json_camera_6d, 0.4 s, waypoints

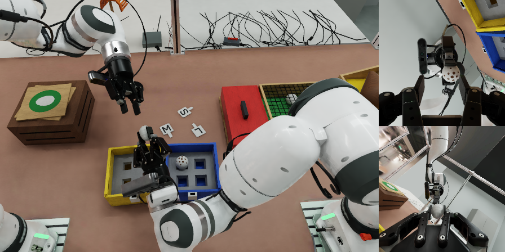R -133 21 730, -30 -91 27, 79 -40 -47, 37. L -178 -47 744, 30 92 -25, 53 5 84, 51. Camera 869, 0 -60 -80
{"right": {"position": [-0.133, 0.021, 0.730], "rotation": [-0.539, -0.077, -0.839, 0.788, -0.398, -0.470], "gripper": 0.037}, "left": {"position": [-0.178, -0.047, 0.744], "rotation": [-0.790, 0.386, 0.476, 0.534, 0.053, 0.844], "gripper": 0.051}}

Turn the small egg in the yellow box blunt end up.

{"right": {"position": [-0.145, 0.025, 0.721], "rotation": [-0.494, -0.043, -0.868, 0.803, -0.406, -0.436], "gripper": 0.036}, "left": {"position": [-0.168, -0.040, 0.739], "rotation": [-0.799, 0.423, 0.426, 0.497, 0.066, 0.866], "gripper": 0.051}}
